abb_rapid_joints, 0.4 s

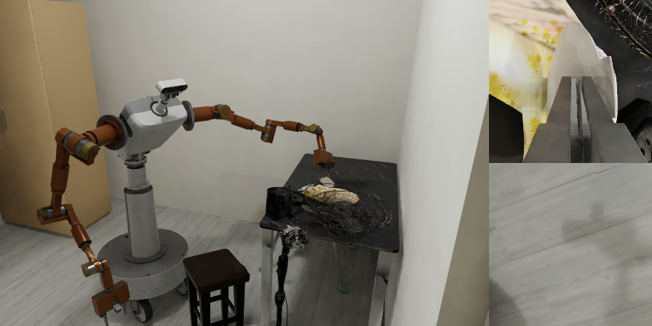R joints 116 -89 -68 -79 11 52 -8, 392 -428 -340, 12 0 -99, 1 -100 0, 84. L joints 30 23 -87 -68 -92 62 5, 820 726 122, 49 -40 -77, -6 -90 43, 0. Base. Camera 1728 -1076 920, -61 71 -34, 76 65 0
T_ROB_R: MoveAbsJ [115.9,-89.0,-68.4,-78.5,10.7,52.3,-8.4], vmax, fine, tool0;
T_ROB_R: g_MoveTo 83.9;
T_ROB_L: MoveAbsJ [29.6,23.4,-86.9,-67.7,-92.4,62.1,4.8], vmax, fine, tool0;
T_ROB_L: g_MoveTo 0.0;
Set_base [0.0,0.0,0.0];

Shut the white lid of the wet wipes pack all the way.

T_ROB_L: MoveAbsJ [31.8,23.7,-86.6,-71.8,-90.9,59.6,1.1], vmax, fine, tool0;
